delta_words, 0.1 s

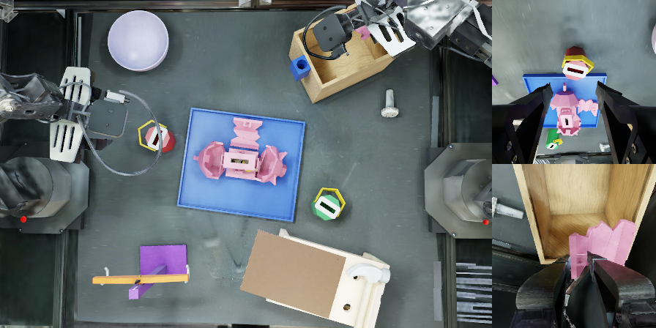R 222 683 298, 18 98 9, -43 -1 90, 16. L -271 670 115, 26 96 -4, 15 0 99, 46. Camera 853, -3 100 7, 100 3 0

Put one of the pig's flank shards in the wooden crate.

R down 20 tipaway 0 close 16 L right 0 tipaway 0 close 1
